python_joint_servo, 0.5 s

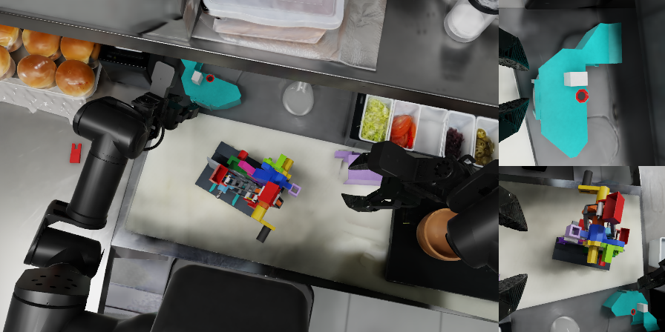R joints -61 -76 58 -133 -41 50 51, 365 -170 282, 5 52 -85, 100 -8 1, 55. L joints -16 23 -6 -104 24 76 -2, 534 256 77, 57 -14 -81, -22 -98 1, 36. Camera 153 -9 1110, 23 6 -97, 23 -97 0
right.servo_j([-1.066, -1.318, 1.020, -2.324, -0.723, 0.870, 0.895])
right.gripper.move(0.055)
left.servo_j([-0.274, 0.394, -0.103, -1.813, 0.424, 1.321, -0.026])
left.gripper.move(0.036)

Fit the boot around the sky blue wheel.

right.gripper.move(0.056)
left.servo_j([-0.459, 0.332, -0.128, -1.667, 0.394, 1.346, 0.004])
left.gripper.move(0.035)
